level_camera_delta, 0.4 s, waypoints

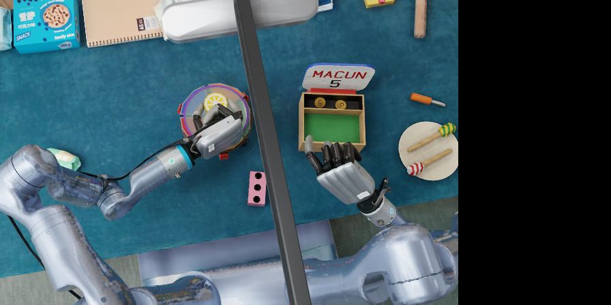R 186 992 316, -44 34 83, -67 -74 -5, 55, tips -12 94 129, -22 137 148, -29 85 92, -45 83 82, -60 78 70. L -29 1024 412, -11 51 86, 99 -1 13, 51, tips -1 88 124, 15 129 146, 19 66 66, 34 65 59, 50 71 53. Camera 1221, 0 96 29, 100 0 0

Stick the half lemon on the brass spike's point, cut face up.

R500500500500500500507t500500499i500499500 L500500500500500500514t500499501i500500500
